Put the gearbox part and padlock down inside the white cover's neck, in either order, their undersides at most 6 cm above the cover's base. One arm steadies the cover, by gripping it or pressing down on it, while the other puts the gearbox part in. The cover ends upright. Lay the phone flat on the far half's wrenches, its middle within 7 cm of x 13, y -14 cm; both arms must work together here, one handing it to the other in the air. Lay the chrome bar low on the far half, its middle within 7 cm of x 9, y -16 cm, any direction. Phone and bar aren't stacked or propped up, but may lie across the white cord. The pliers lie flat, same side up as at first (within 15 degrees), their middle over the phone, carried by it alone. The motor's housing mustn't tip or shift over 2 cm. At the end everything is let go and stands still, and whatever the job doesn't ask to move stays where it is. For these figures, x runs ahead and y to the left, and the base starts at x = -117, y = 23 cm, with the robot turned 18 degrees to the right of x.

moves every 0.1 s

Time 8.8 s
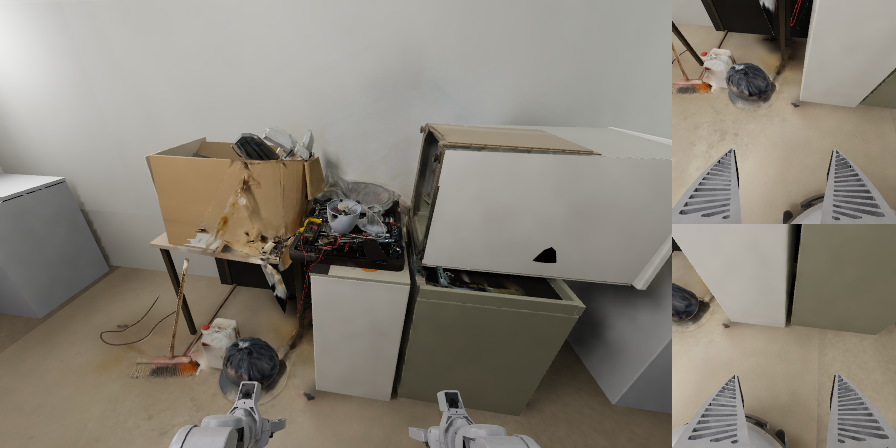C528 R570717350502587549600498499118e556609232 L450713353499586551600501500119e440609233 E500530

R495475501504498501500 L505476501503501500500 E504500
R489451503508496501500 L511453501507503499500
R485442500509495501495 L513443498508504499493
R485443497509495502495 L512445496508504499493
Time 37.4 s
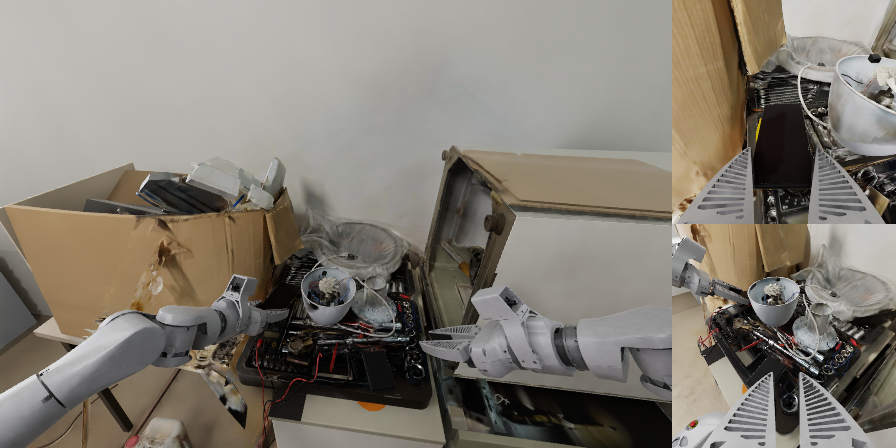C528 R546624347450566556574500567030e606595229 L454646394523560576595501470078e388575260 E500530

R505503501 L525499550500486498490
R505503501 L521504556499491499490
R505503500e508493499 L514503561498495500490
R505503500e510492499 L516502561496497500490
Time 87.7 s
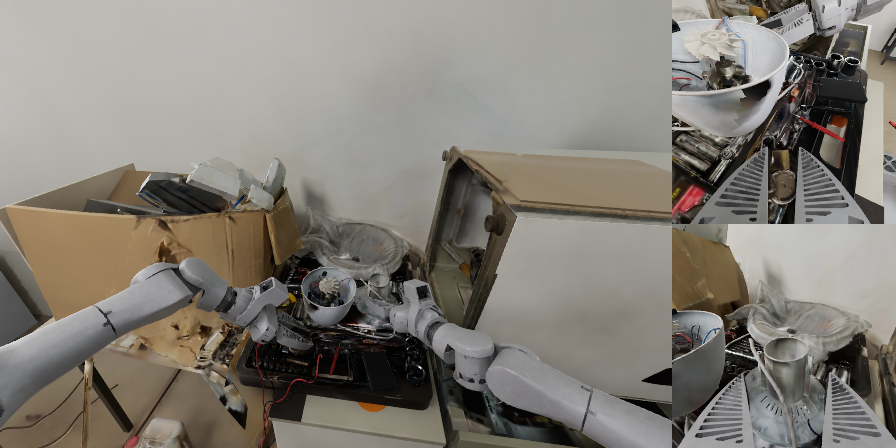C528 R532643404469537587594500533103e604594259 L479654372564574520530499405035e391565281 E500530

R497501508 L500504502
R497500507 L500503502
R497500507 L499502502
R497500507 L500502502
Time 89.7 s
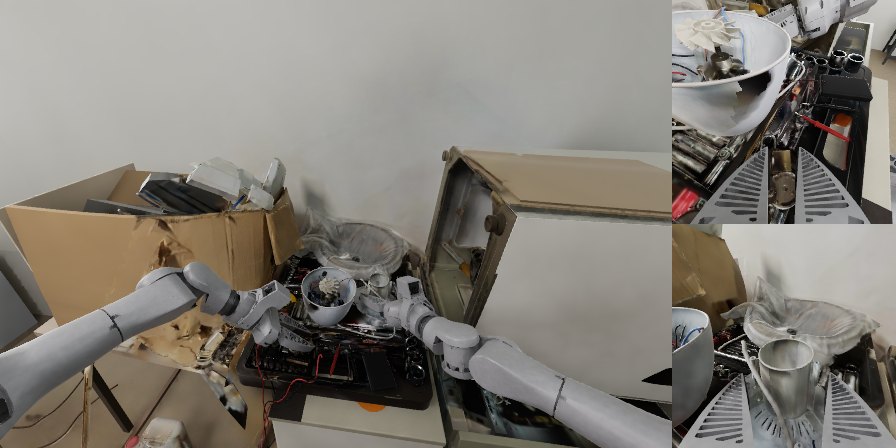C528 R529647411469538587594500533103e599596264 L480657373564574520530500405035e392566281 E500530

R498498503
R498497502
R499497502
R499498501
R499498501
R499498501
R499498501
R498498501
R499498501
R499498501
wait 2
R499499500500500500493 L500500500501500500493
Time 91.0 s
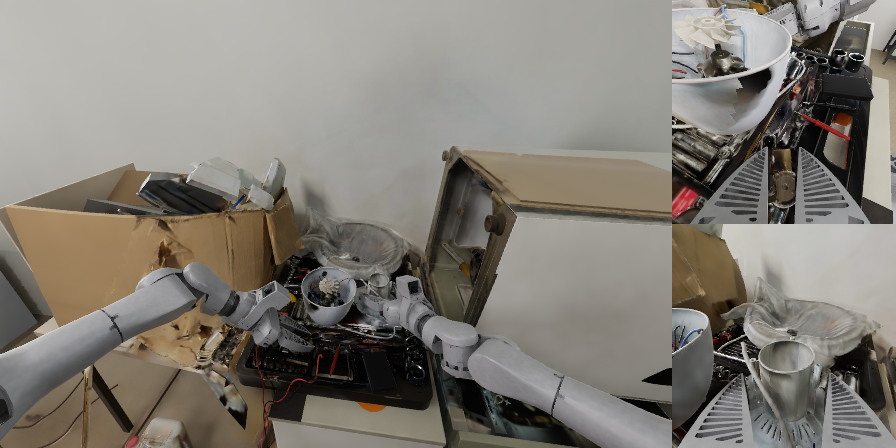C528 R529646412469537587594500534102e598596264 L479658373564574520530500405034e392566281 E500530

R499499500500500500493 L500500500501500500493
R499499501500500500486 L500499500500500500486
R499499501500500500486 L499498501500500500486
R500499500500500500486 L499498501500500500486
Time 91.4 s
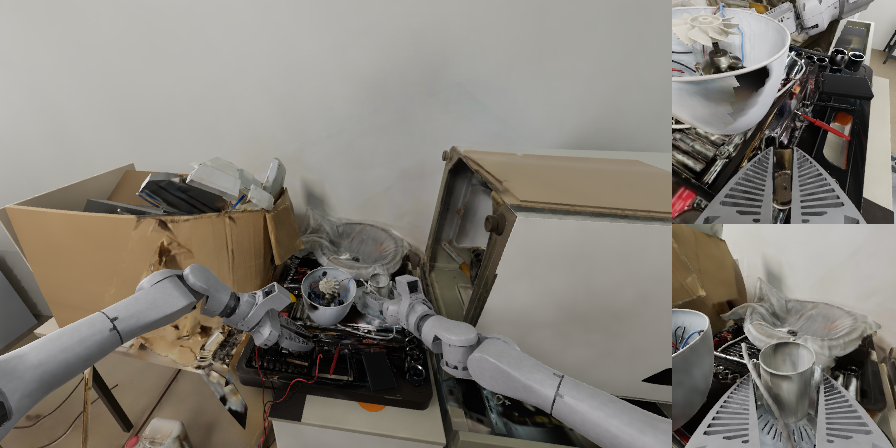C528 R529646412469537587594500534082e598596264 L480658372564574520530500405022e392566281 E500530

R500500500500500500486 L499498501500500500487
R500500500500500500486 L499498501500500500493
R500500500500500500486 L499498501500500500493
R500500500500500500486 L500498501500500500493
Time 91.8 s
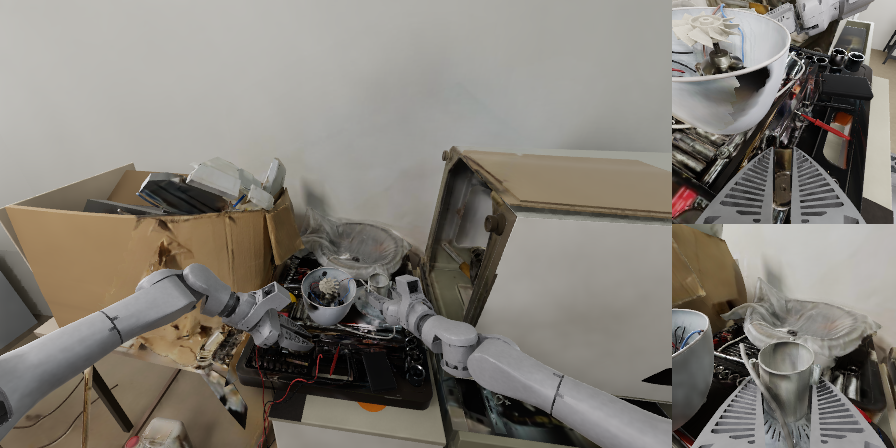C528 R529646412469537587594500534064e598596264 L479658372564574520530500405021e392566281 E500530

R500500500500500500486
R500500500500500500493
R500500500500500500493
R500500500500500500493
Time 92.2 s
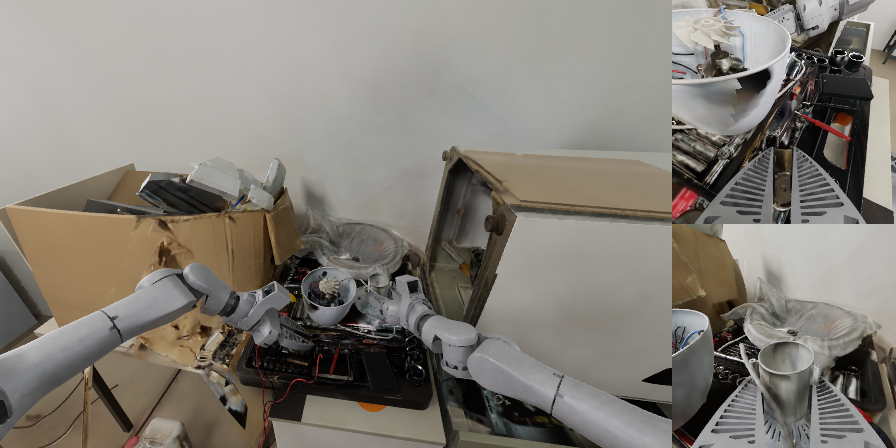C528 R529646412469537587594500534064e598596264 L479657373564574520530500405021e392566281 E500530

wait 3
L506497497
L511495493
L516489488
L516484483
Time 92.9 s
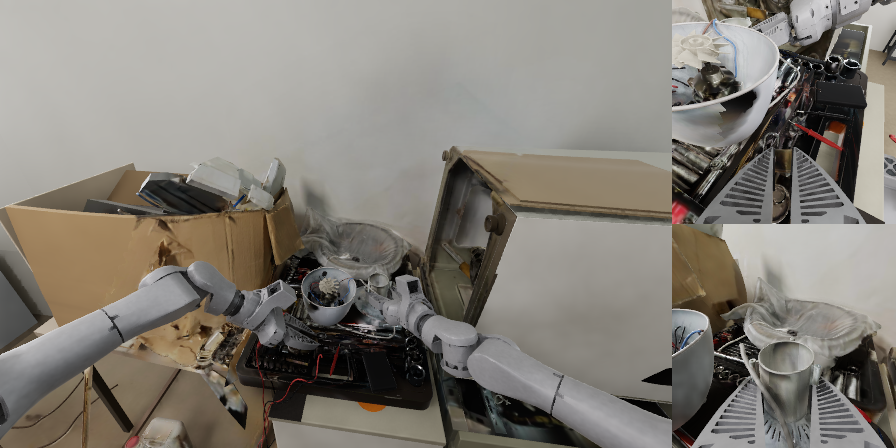C528 R529646412469537587594500534064e598596264 L484654370564574520530500405021e390565280 E500530

L506470482503501500490
L495460482506503500490
L484459487520509501490
L480460492532514502490
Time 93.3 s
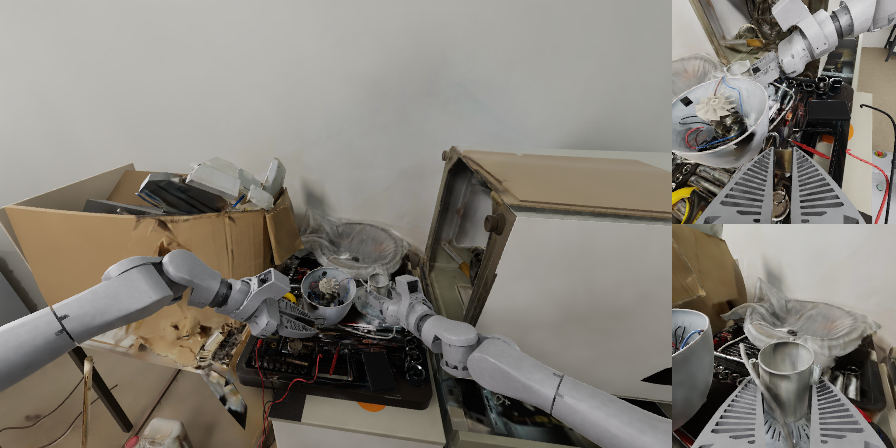C528 R529646412469537587594500534064e598596264 L482635368566568531523521405021e383558270 E500530

L484466490535517502490
L489469489535518502490e488479465
L500474493533519507490e495495478
L511485491528520512490
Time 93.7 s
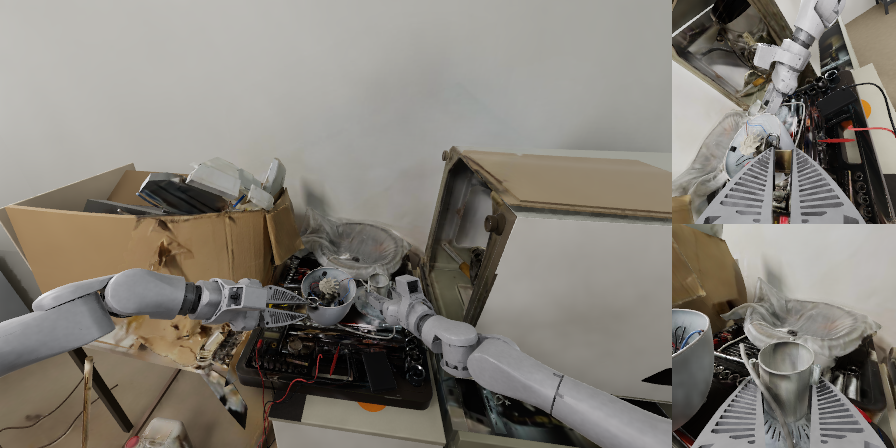C528 R529646412469537587594500534064e598596264 L478622368571555544497565424021e378551259 E500530

L524481500529520515490
L532477507530520516490e505520508
L537477511530521517490e509527514
L539479513530521517490
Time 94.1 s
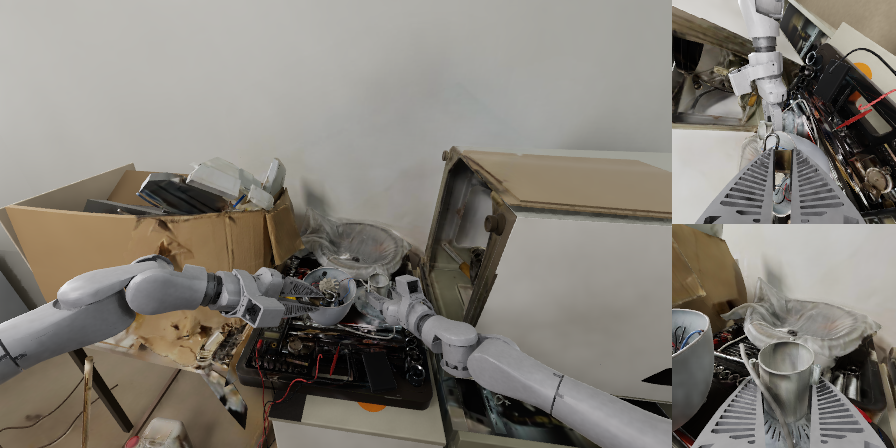C528 R529646412469537587594500534064e598596264 L488617371569555547460583463021e380556263 E500530

L539480516529520519490
L538480518528518522490
L538482521527518524490
L539484522527518524490
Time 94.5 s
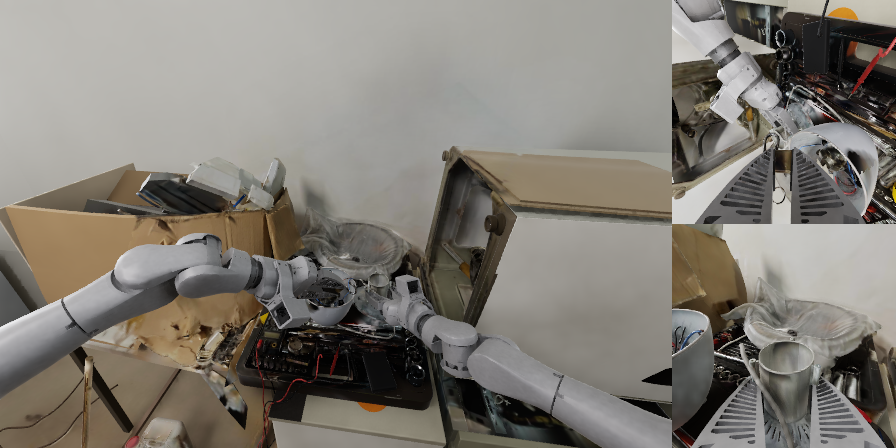C528 R529646412469537587594500534064e598596264 L501614379562558552429570507021e387562276 E500530

L537487528525517524490
L536492530523517524490
L535496535518514523490
L534499536512511522490
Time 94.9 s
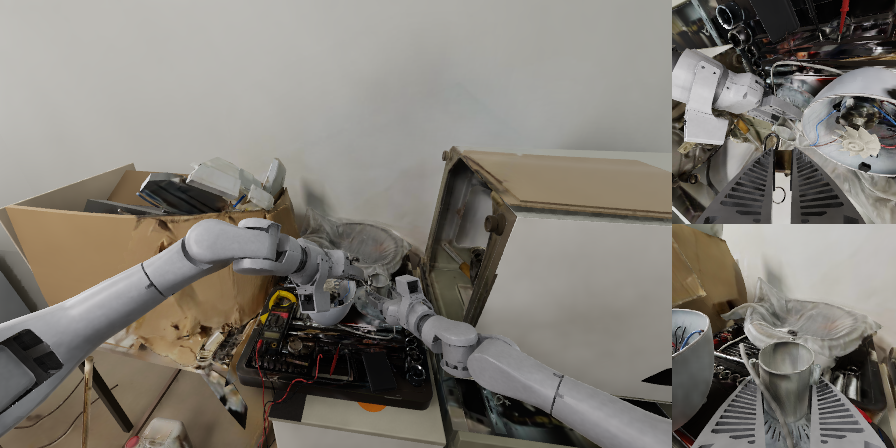C528 R529646412469537587594500534064e598596264 L513615391552563557415536538021e400561294 E500530

L532501539510510522490
L531502540510510522490
L530504540510509521490
L531504539510509520490
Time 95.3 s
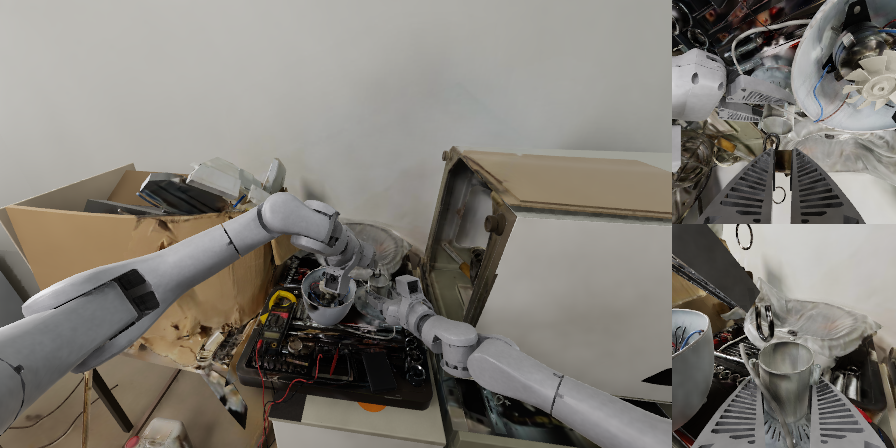C528 R529646412469537587594500534064e598596264 L523619407538570561414502551021e419554311 E500530

L521500522505506512490
L511495506501503504490
L503499499
L501503497
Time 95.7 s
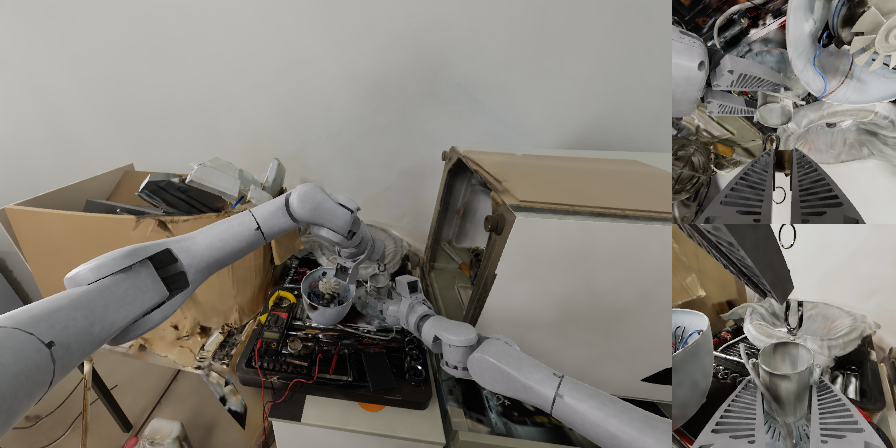C528 R529646412469537587594500534064e598596264 L527618412535570562416495554021e427550316 E500530

L501503497
L500503497
L500503497
L500503497
L500503497
L500503497
L500502498
L500502498
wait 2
L500511500
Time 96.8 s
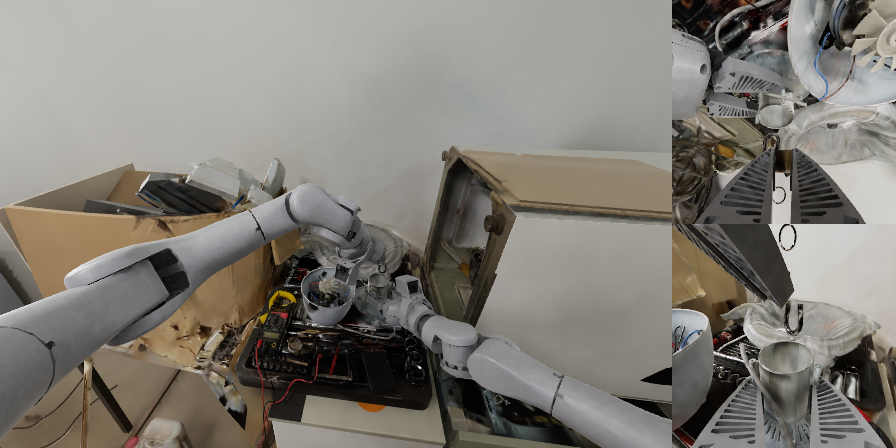C528 R529646412469537587594500534064e598596264 L528619411536571561417495555021e427550316 E500530

L500521500
L500520502
L501516502
L501512502
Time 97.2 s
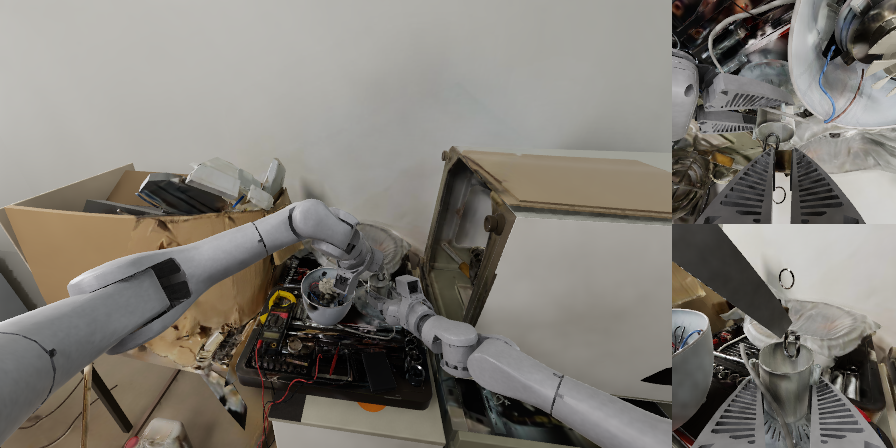C528 R529646412469537587594500534064e598596264 L527627411535571561417494555021e428552315 E500530

L502511500
L501509501
L501509501
L501509501
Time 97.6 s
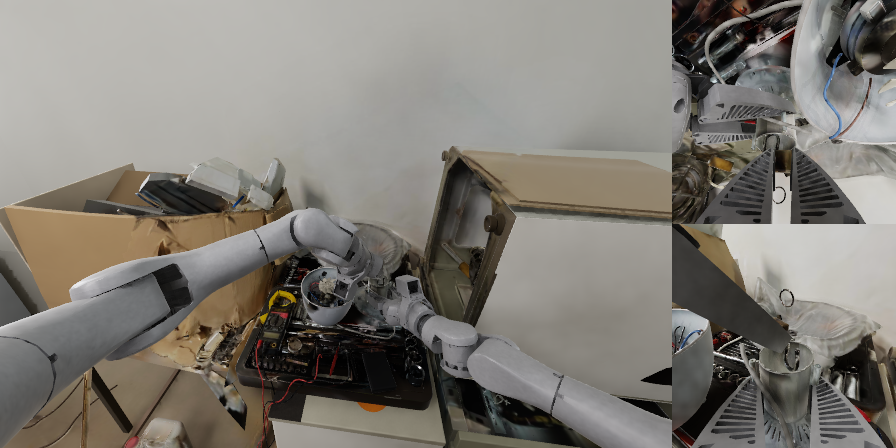C528 R529646412469537587594500534064e598596264 L527631411535571561417494555021e428554315 E500530

L501510501
L502506501
L502502501
hold
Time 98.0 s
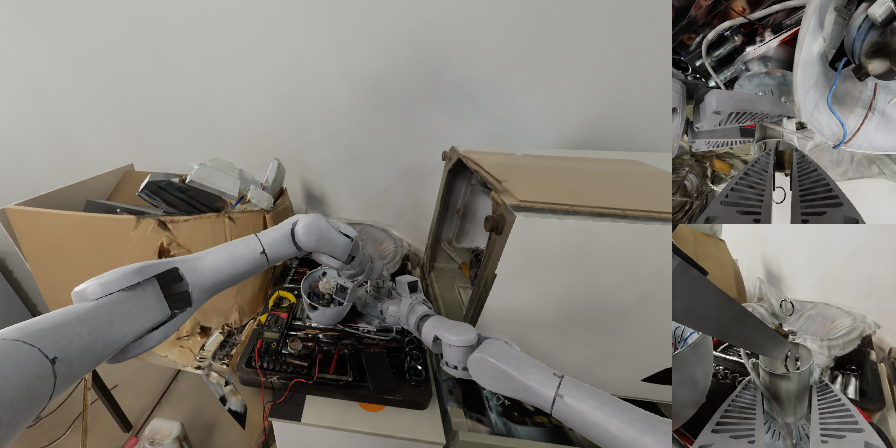C528 R529646412469537587594500534064e598596264 L527632411535571561416495555021e428555315 E500530

hold
hold
L501501500500500499514
L501501500500500499509
L500500501501499500506
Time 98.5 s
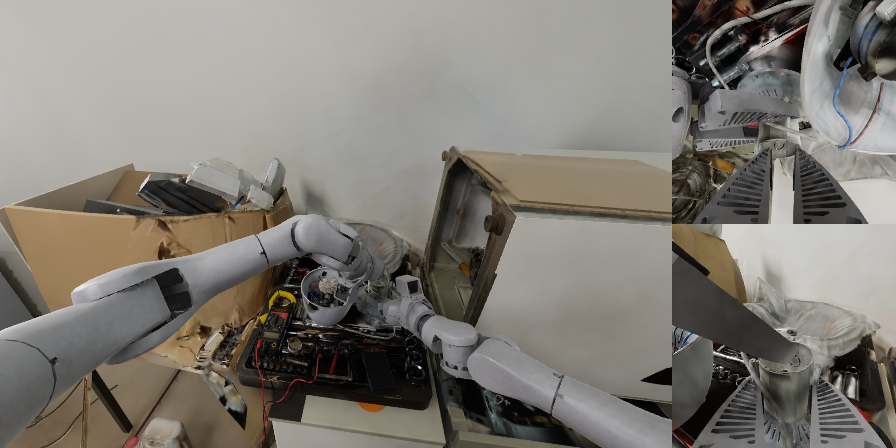C528 R529646412469537587594500534064e598596264 L528632411536571561417495555029e428555315 E500530

L497500502
L497501502
L498501502
L498501502
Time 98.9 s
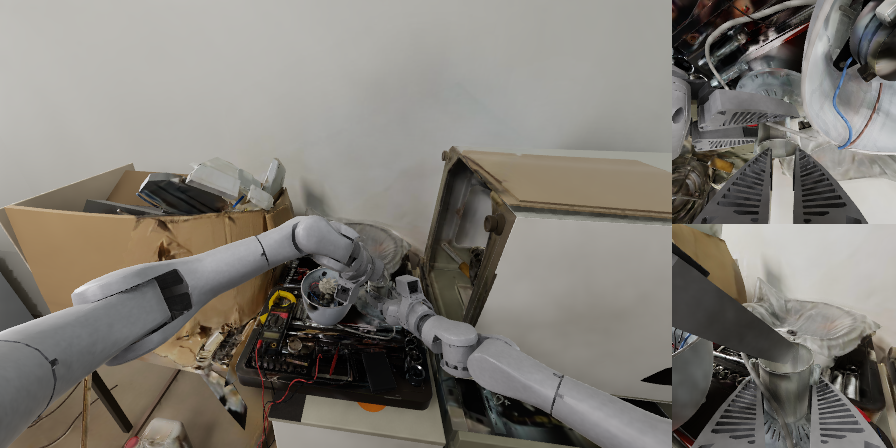C528 R529646412469537587594500534064e598596264 L528632411536570561416495555029e428555314 E500530

L498501502
L498487502
L498474502
L494465492499498495500
L488465483497495490500
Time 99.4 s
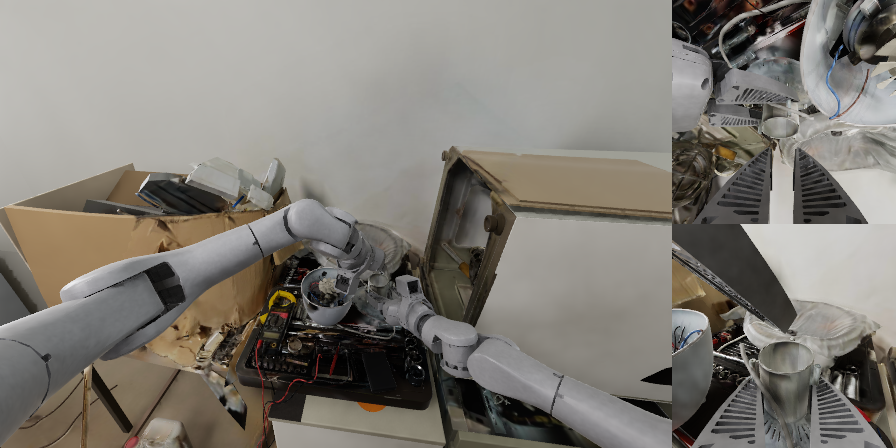C528 R529646412469537587594500534064e598596264 L527622408538569561415500553029e423555312 E500530

L477474465495490482508
L470481451493487476508
L463491444491485473511
L460496444490484472507
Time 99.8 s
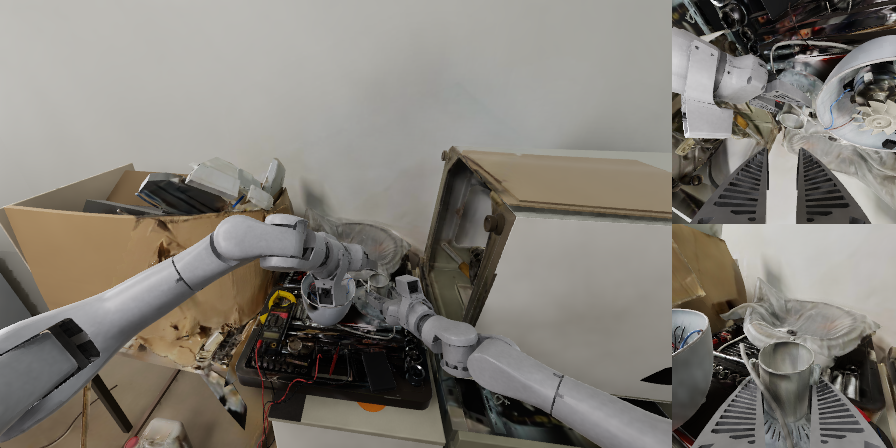C528 R529646412469537587594500534064e598596264 L517610391550559563414535536039e402564295 E500530

L464504453485483471500
L470511462480482471500
L471512472479482471500
L472513475479482471500
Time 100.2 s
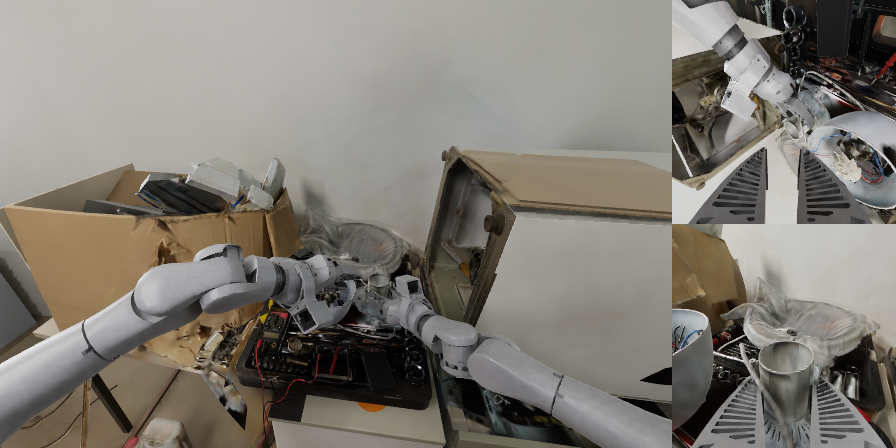C528 R529646412469537587594500534064e598596264 L506609378559551562433574504041e388569271 E500530

L470517477479482471500
L470518478479482471500
L470521480478480473500
L471523482476480475500
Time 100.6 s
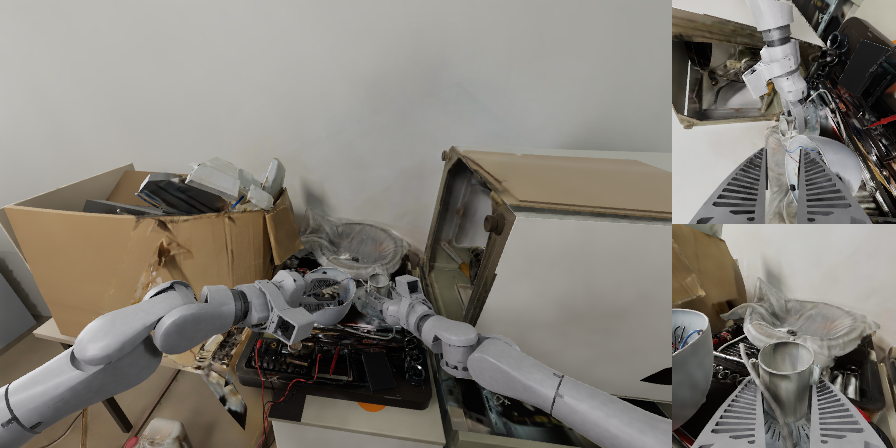C528 R529646412469537587594500534064e598596264 L495612371562544565471590467041e383570253 E500530

L472522485475479475500
L471521487475478475500
L473522489475478475500
L474523490475479476500
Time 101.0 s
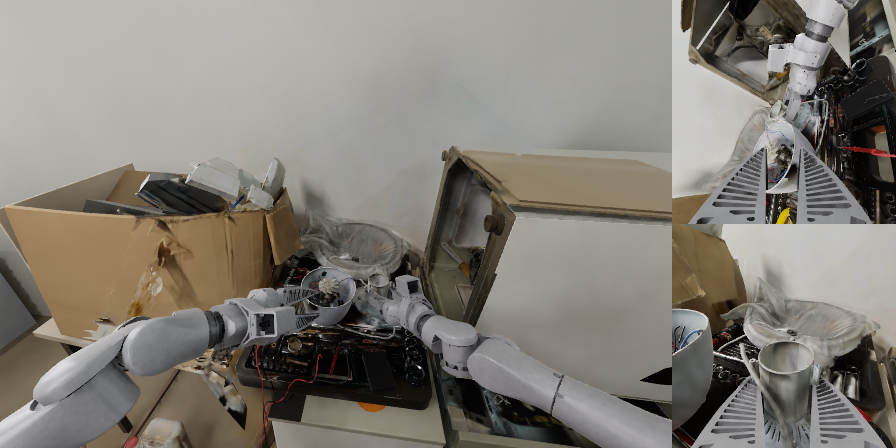C528 R529646412469537587594500534064e598596264 L484618367559545567515575436041e386576239 E500530

L478523493477477477500
L481523495479476477500
L485520497485472481500
L488517499490469485500
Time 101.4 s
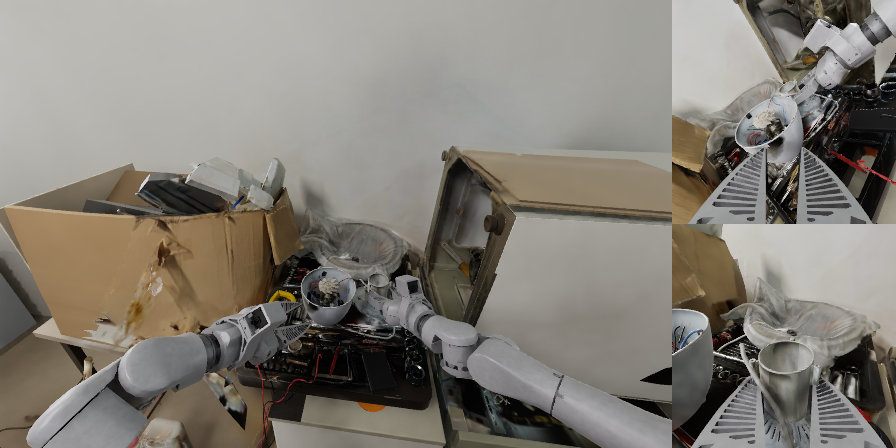C528 R529646412469537587594500534064e598596264 L477626366547547575557549434041e396588229 E500530

L491516497492468487500
L490516499492468487500
L492517499491467486500
L493516501492467486500
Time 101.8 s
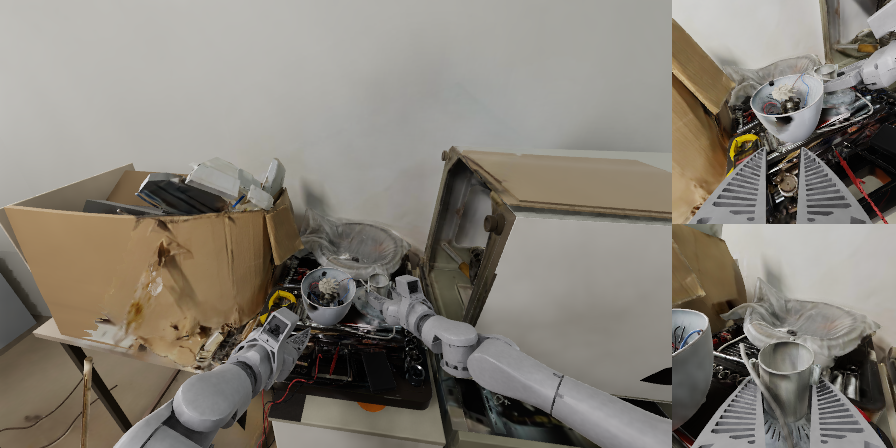C528 R529646412469537587594500534064e598596264 L474633365519550584588530462041e419603224 E500530

L494516501492467486500
L495519501492468487500
L497520500492468486500
L499520499492468486500
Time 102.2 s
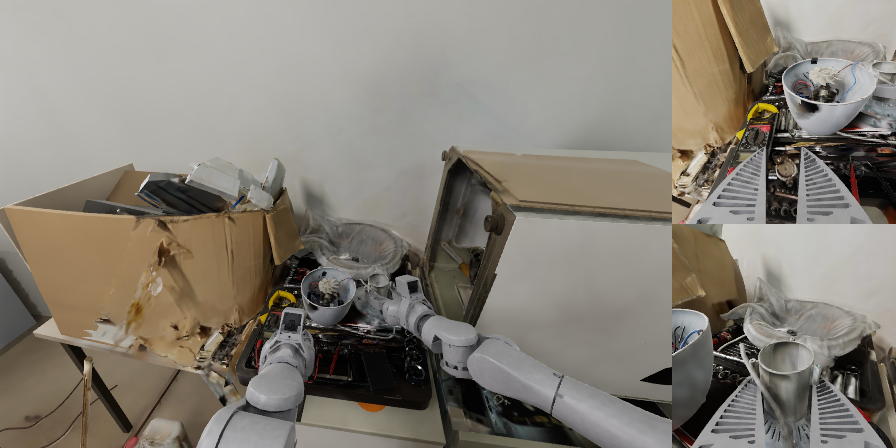C528 R529646412469537587594500534064e598596264 L471640365490558581599512503041e453609224 E500530

L501520498492468486500
L502520499492468485500
L503512499495481490500
L498503502498492497500e502501513
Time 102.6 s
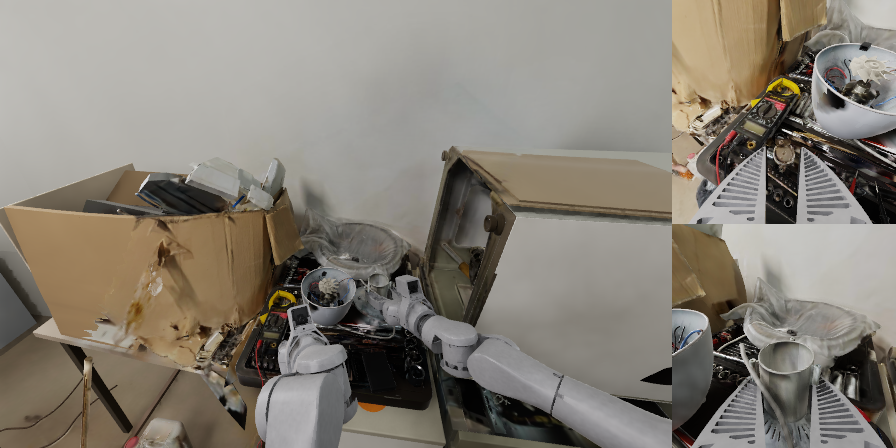C528 R529646412469537587594500534064e598596264 L472647364475567570594500534041e472605228 E500530

L499499502
hold
hold
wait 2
L500504503
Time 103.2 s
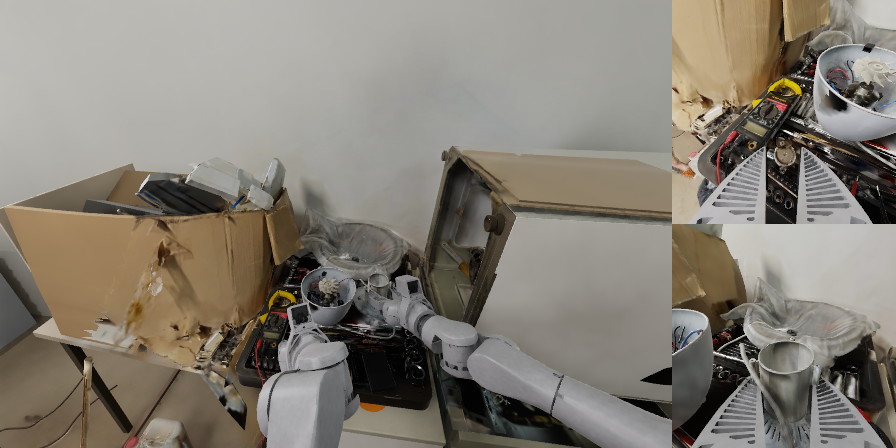C528 R529646412469537587594500534064e598596264 L471647365474567570594500535041e472605229 E500530

L499508505
L499510505
L500509505e483507507
L499509504e480508508
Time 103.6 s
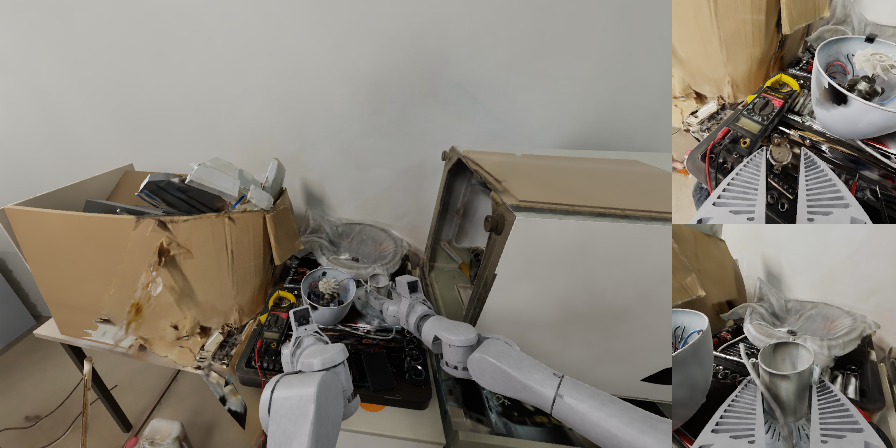C528 R529646412469537587594500534064e598596264 L472650366475567569594498535041e470607231 E500530

L494506505
L496506504
L498504503
L499504502e490503505
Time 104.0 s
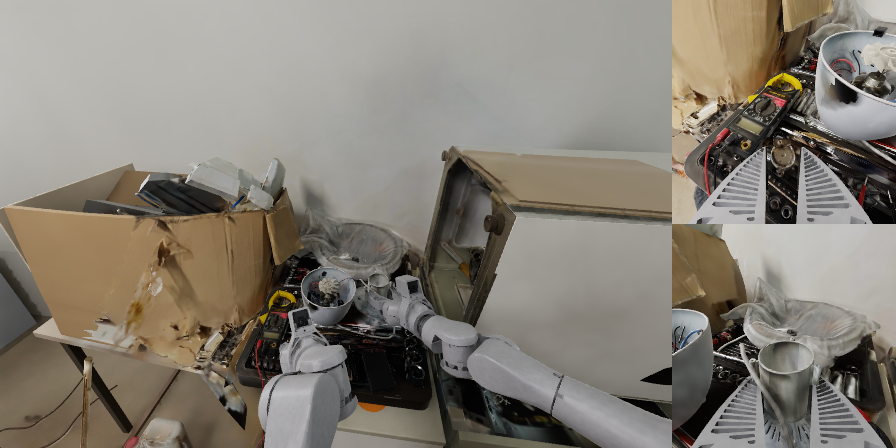C528 R529646412469537587594500534064e598596264 L471652367474567569593499536041e467608232 E500530

L499505503e488504505
L496505503
L497504502
L498504502
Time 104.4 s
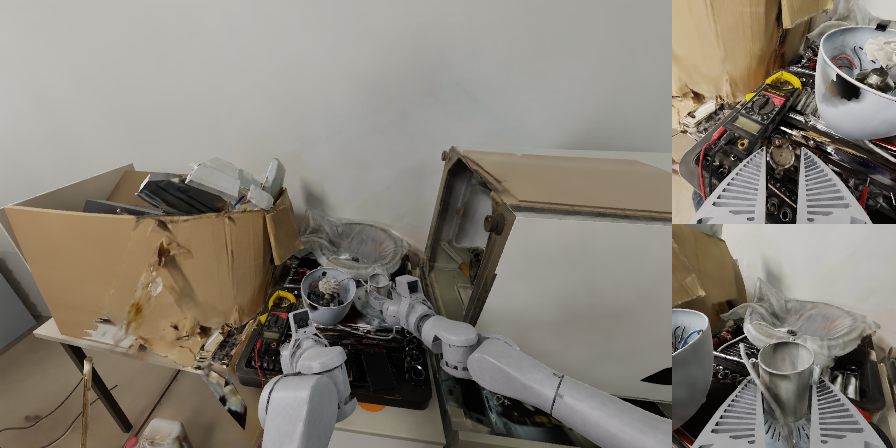C528 R529646412469537587594500534064e598596264 L471654368474567570593499536041e464609233 E500530

L498504502
L499503502
L499503502
L499502501e493502503
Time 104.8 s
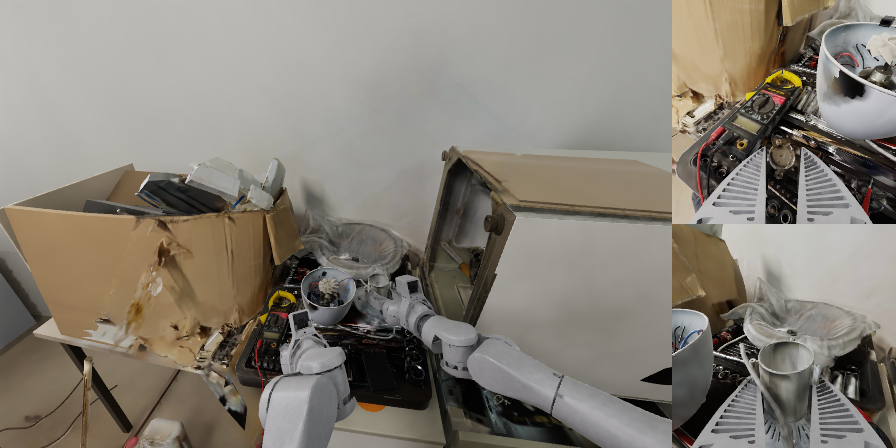C528 R529646412469537587594500534064e598596264 L471655369474567570593499536041e463609234 E500530

L499502501e492502503
L497502502
L498502502
L499503501
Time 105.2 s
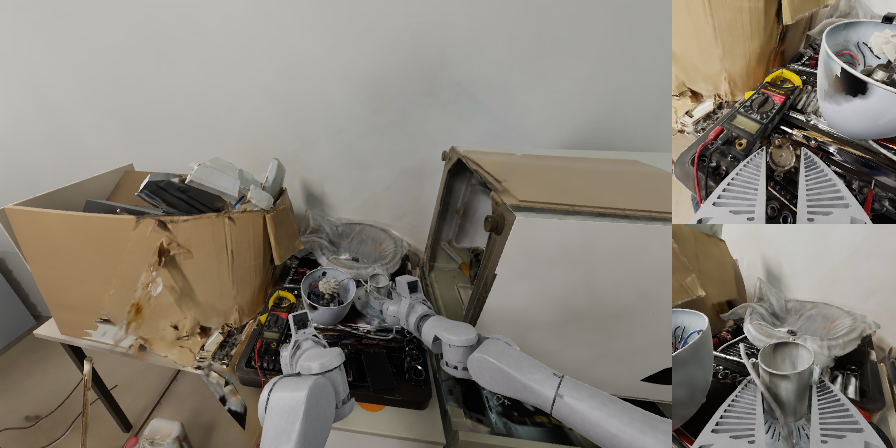C528 R529646412469537587594500534064e598596264 L471656369474567570593499536041e462609235 E500530

L499503501
L499503501
L498502502
L499503502
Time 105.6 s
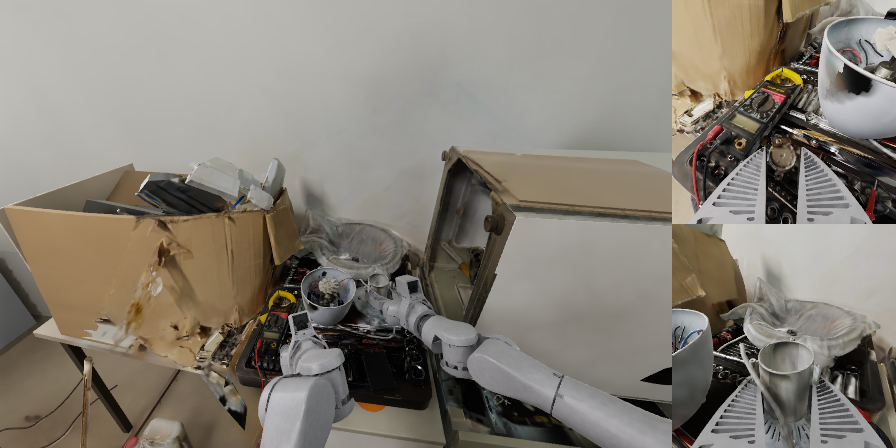C528 R529646412469537587594500534064e598596264 L470657370474567570593499536041e461609235 E500530

L499503501
L499502501
hold
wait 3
L500500500500500500493
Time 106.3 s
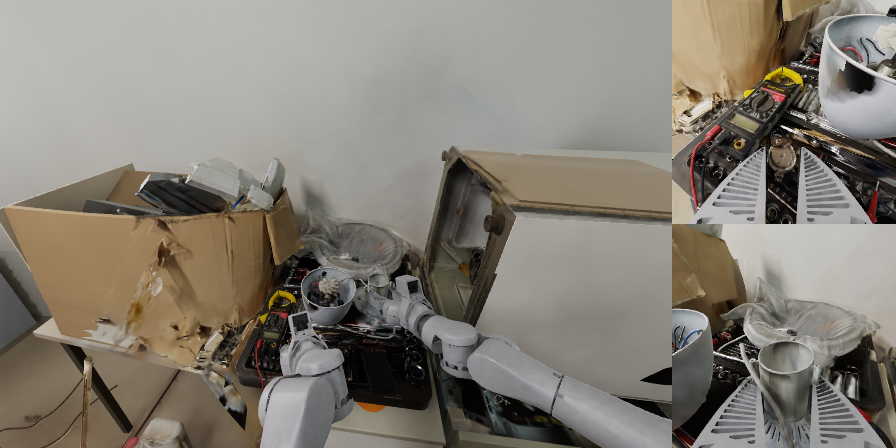C528 R529646412469537587594500534064e598596264 L470658370474567570593499535040e461609235 E500530

L500500500500500500493
L500500500500500500486
L500500500500500500486
L500500500500500500486
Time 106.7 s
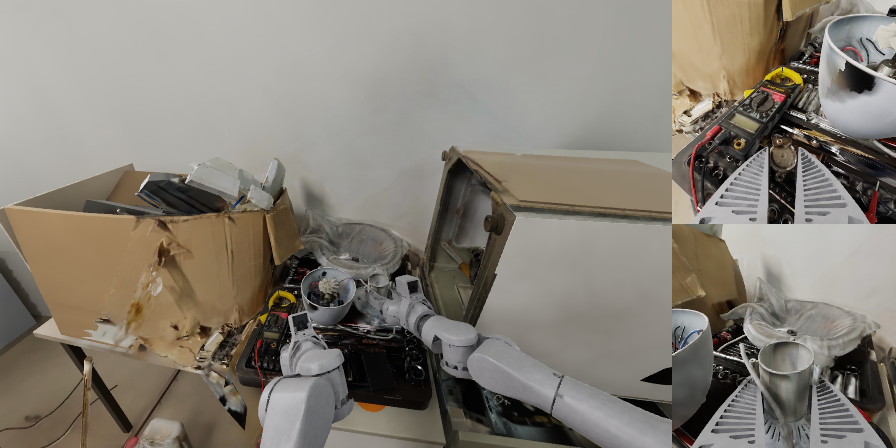C528 R529646412469537587594500534064e598596264 L470658370474567570593499535034e461609235 E500530

L500500500500500500493
L500500500500500500493
L500500500500500500493
hold
